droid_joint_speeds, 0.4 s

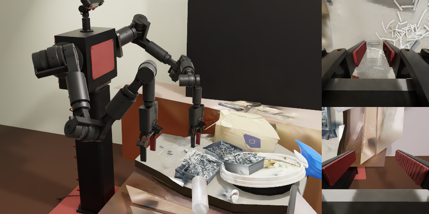R joints -71 62 126 -111 44 143 16, 433 -435 217, -2 1 -100, -1 -100 -1, 86. L joints 27 81 -31 -63 -60 83 -51, 474 149 15, 0 0 -100, -30 -95 0, 40. Camera 937 -1676 912, -32 88 -34, 94 34 0

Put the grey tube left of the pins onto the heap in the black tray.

[0.00, 0.00, 0.00, 0.00, 0.00, 0.00, 0.00, 0.00, 0.00, 0.00, -0.01, 0.00, -0.01, 0.00, 0.00, 0.72]
